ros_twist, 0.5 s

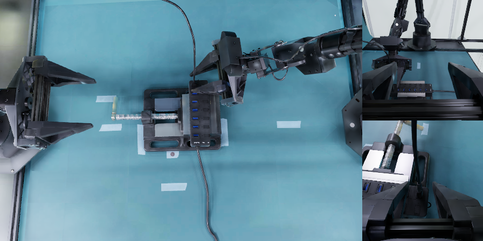R 108 -17 80, -8 86 -50, 99 12 3, 33. L -2 177 296, 0 -100 -4, -100 0 2, 70. Camera -149 -3 799, 22 4 -98, -1 -100 -4

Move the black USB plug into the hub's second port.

right_twist: {linear: {x: 0.000, y: 0.000, z: -0.001}, angular: {x: 0.00, y: 0.00, z: 0.00}}
right_gripper: {position: 0.032}
left_twist: {linear: {x: 0.000, y: 0.000, z: 0.000}, angular: {x: 0.00, y: 0.00, z: 0.00}}
left_gripper: {position: 0.070}
